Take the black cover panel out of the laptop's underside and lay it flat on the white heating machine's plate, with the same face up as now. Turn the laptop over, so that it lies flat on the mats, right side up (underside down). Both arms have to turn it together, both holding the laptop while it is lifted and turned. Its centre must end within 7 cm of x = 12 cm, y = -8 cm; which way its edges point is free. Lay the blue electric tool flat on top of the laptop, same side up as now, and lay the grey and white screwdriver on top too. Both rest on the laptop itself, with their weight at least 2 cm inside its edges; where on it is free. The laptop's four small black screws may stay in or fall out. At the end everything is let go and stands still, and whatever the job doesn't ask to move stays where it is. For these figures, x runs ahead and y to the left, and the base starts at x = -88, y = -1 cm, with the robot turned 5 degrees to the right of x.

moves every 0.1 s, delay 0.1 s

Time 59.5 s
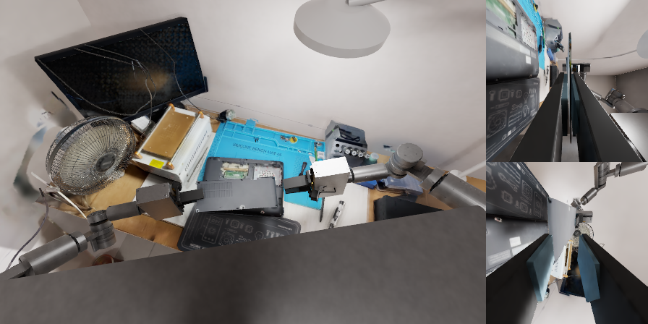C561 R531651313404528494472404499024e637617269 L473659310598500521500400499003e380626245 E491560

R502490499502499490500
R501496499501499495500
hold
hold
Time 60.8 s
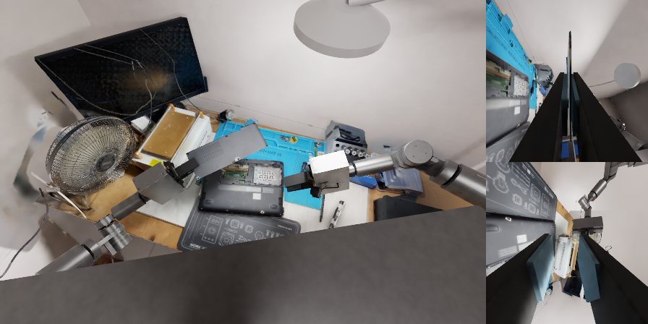C561 R531648313407537494463407498024e641613272 L463648338573485567494401485003e395633233 E491560

L430513532494463498500e541507466
L427524516492466500500e539503468
L434530502490472501500e534500473
L448528494491479501500e526499479
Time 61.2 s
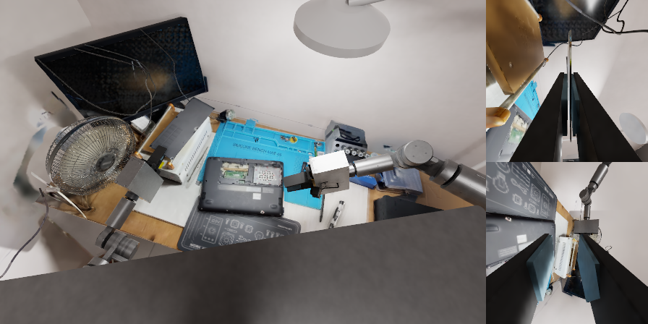C561 R531648313407537494463407498024e641613272 L433657347532495595499400494003e409635221 E491560

L469518493494488500500e515499487
L489507496498495500500e506499495
L498501499
hold
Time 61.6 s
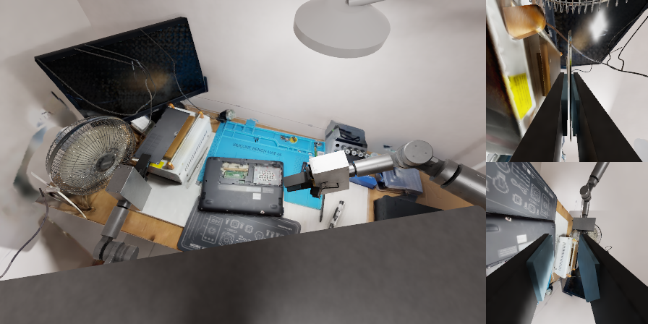C561 R531648313407537494463407498024e641613272 L424662345521500598501400500003e414635216 E491560

hold
hold
R500500500500500500494 L503504503
R500500500500500500494 L505508507
R500499500500500500489 L506510509
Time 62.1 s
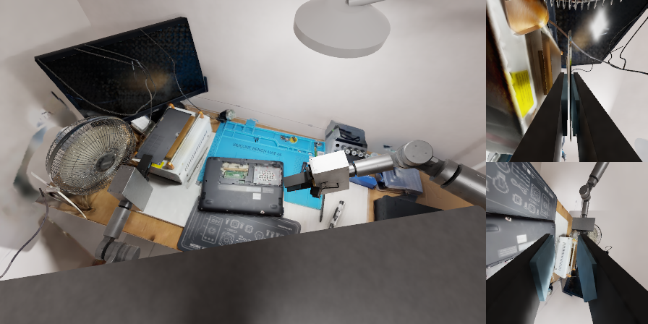C561 R531648313407537494463407498020e641613272 L426664346521500598500400500003e415635218 E491560

R500500500500500500490 L504506507
R500500500500500500492 L502504503e494500505
R500500500500500500494 L500505501e492501503
R500500500500500500495 L500506500
